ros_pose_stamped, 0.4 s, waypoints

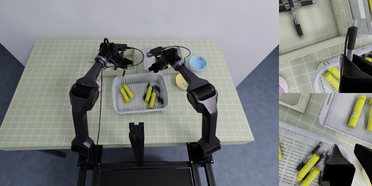R 454 -82 120, 31 13 -94, 42 -91 1, 34. L 463 115 135, 24 -23 -94, -25 -95 17, 12. Camera -138 14 894, 48 2 -87, 0 -100 -2
right_pose: {position: {x: 0.4535, y: -0.0817, z: 0.1197}, orientation: {x: -0.962, y: -0.214, z: -0.168, w: 0.032}}
right_gripper: {position: 0.0342}
left_pose: {position: {x: 0.4625, y: 0.1149, z: 0.1350}, orientation: {x: 0.979, y: -0.113, z: 0.135, w: 0.102}}
left_gripper: {position: 0.0121}

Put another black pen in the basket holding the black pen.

right_pose: {position: {x: 0.3670, y: 0.0121, z: 0.1189}, orientation: {x: -0.962, y: -0.211, z: -0.165, w: 0.059}}
right_gripper: {position: 0.0352}
left_pose: {position: {x: 0.5822, y: 0.1584, z: 0.1133}, orientation: {x: 0.948, y: 0.127, z: 0.190, w: 0.221}}
left_gripper: {position: 0.0000}
